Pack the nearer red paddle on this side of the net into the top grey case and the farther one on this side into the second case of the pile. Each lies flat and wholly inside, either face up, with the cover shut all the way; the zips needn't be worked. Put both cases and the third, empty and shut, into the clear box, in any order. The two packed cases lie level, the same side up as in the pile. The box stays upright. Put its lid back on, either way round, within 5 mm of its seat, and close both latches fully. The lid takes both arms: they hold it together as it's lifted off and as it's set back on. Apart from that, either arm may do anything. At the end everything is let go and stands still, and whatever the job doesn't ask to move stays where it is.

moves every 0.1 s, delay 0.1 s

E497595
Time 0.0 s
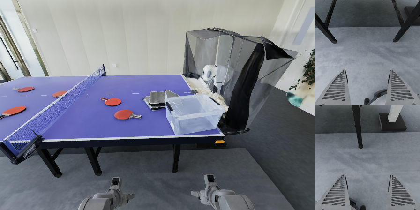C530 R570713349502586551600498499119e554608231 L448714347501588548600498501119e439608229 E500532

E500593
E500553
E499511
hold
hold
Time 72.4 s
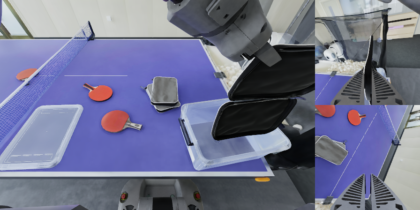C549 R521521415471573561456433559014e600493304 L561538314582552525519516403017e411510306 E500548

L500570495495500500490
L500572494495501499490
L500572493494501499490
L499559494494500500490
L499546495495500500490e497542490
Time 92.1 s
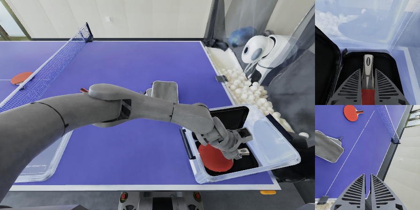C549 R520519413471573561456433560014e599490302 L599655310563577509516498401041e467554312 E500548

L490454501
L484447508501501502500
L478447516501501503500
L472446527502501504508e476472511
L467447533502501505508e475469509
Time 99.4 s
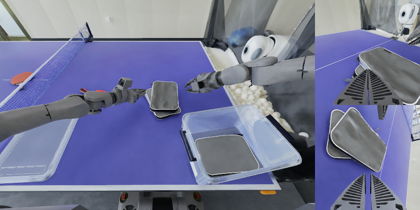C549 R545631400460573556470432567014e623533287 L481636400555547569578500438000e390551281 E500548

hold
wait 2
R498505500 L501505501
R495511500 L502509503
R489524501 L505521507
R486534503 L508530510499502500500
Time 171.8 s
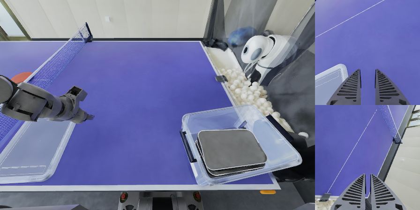C549 R524519413472575560454434560013e601488300 L408633347488586550592529473041e379545237 E500549

L447533455503485506500
L450529452502487506500
L459523457501489504500e507501456
L467518464501491503500e506494465
L477511475501494502500
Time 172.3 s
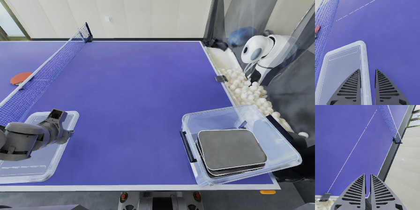C549 R524519413472575560454434560013e601488300 L382644329466579551591541498041e382550215 E500549

L486508483501497501500
L493503492
L497501495
L498499499
L498499500
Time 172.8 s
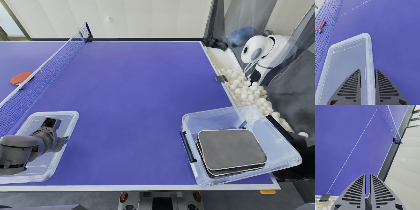C549 R524519413472575560454434560013e601488300 L379647325464579550591541501041e383549210 E500549

L498499500
L498499500
L498499500
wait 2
L497505503500498501500
L494510506500496501500
L494512509500496500500
L494512509
L496511506501499500495
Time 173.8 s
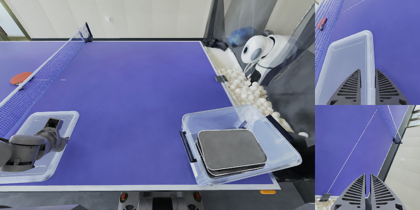C549 R524519413472575560454434560013e601488300 L377651326461579548591542504041e383552213 E500549

L497510503501499501495
L499507501500499500493e503509500
L498504502e503508498
L498504500
L498503499
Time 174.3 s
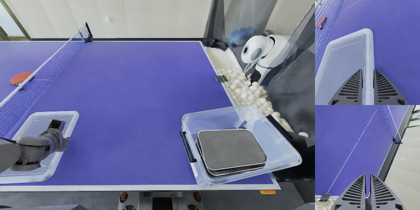C549 R524519413472575560454434560013e601488300 L376655327460578548590542505032e384555214 E500549

L499502499
hold
hold
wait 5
L500501501
L500502500
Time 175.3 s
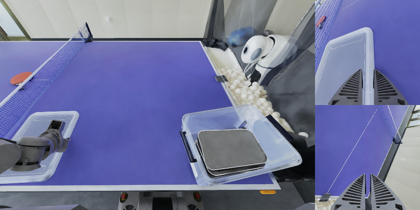C549 R524519413472575560454434560013e601488300 L376656327460578548590542505032e384555214 E500549

hold
L500501501
L500502500
L500501501e503506497
L501501501e503506497
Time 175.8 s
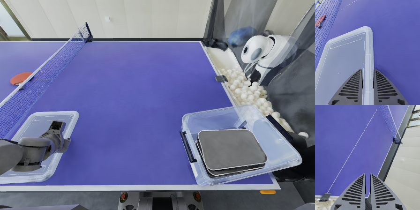C549 R524519413472575560454434560013e601488300 L375657327460578548590542505032e384556214 E500549

L501502500
L501501500
L501501499
L500500500
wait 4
L501501499500500500495
L501502499500500500495
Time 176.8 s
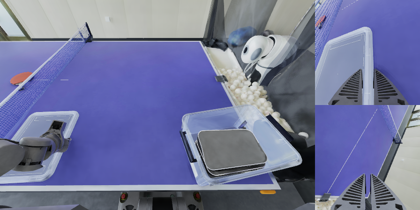C549 R524519413472575560454434560013e601488300 L375657327460578548590542506030e384557214 E500549

hold
hold
L499501500
hold
L499501500500500500474
L499501500500500500474
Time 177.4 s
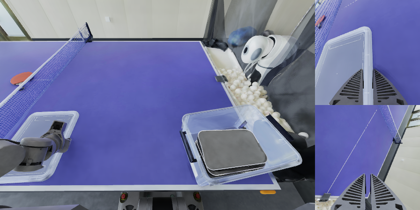C549 R524519413472575560454434560013e601488300 L376658327461578548590542505025e384558214 E500549

L498501500500500500477e502504498
L498501499500500500478e502504498
L498500499500499501478
L500500500500500500490 B500500500
L500500500
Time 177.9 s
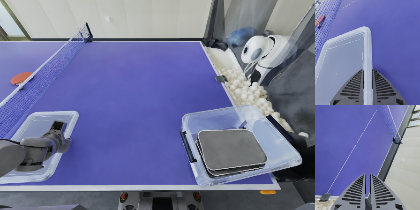C549 R524519413472575560454434560013e601488300 L376658327461578548590542505023e385558214 E500549

hold
L498499500
hold
hold
hold
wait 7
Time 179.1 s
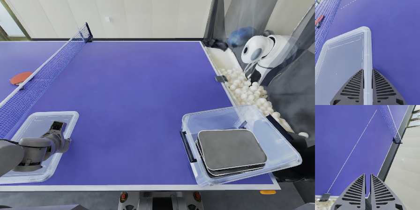C549 R524519413472575560454434560013e601488300 L376658327461579548591542505023e384557214 E500549

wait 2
R506505498499502499500 L500493500
R512509497498503498500 L500486500
R527518492497507495509 L503475498
R538525489496510493509 L505465497
R548531486494513491513 L523469503499505499490
R555534485494514489509 L540477509500510497490
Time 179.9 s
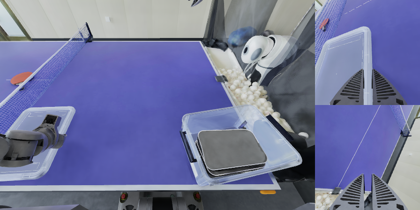C549 R536529409484580558456442568022e603487298 L377646328462578549591542505022e384555213 E500549

R557534484494515487512e503487489 L555483516500514496490e490483515
R557532483494515487508e499485490 L563488517500515495490e488479523
R554526483496513488510 L565489519501516495490
R555529484496513490507 L565489519501516495490
R556530484497512493506 L566487521502515494490
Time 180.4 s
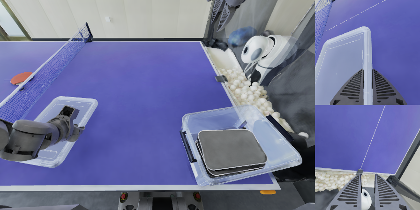C549 R565547402516586549465458584039e605484294 L405639335480580556592534483022e381550221 E500549

R555529484497510495500e512497486 L565484524503514494490
R546524486498508498500e513496483 L564483525504514494490e495486537
R535514490500506500500 L563481527504514495490e497487539
R523509493500504501500 L563482526504514495490
R515506496 L561476531506513495490
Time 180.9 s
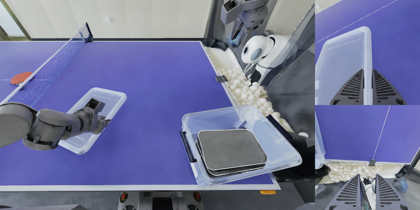C549 R590561395528587541476465590043e611484288 L442634346505579561588525460022e379547239 E500549

R508501499e500492493 L561474531507512496490e506514540
R503500500e496488494 L561472533507512496490e510531538
R498495501 L562467538508513496490
R499497501 L562468536508513496490
L561471533507512497490
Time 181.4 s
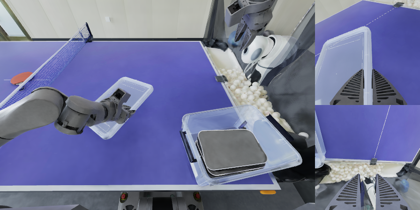C549 R592561395528586542476464590043e611482286 L470627356523574563580523444022e383554257 E500549

L563474530506512498490
Re495491497 L564475529506512499490e527509553
Re494489497 L564475527506512500490e528499553
R499495501 L561471529507513501490
L563473527506513502490
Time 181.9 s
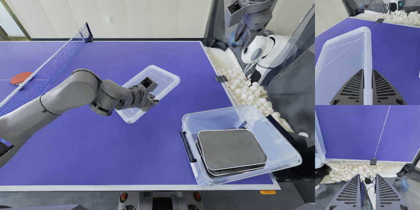C549 R591561395528586542476464590043e610480286 L501619368538569562567526430022e396562281 E500549

L564477523505514504490
L565477521504514505490e543471555
L565476520503515508490e548458555
Re495492498 L565472522504515509490
Re495492498 L563473519503515510490
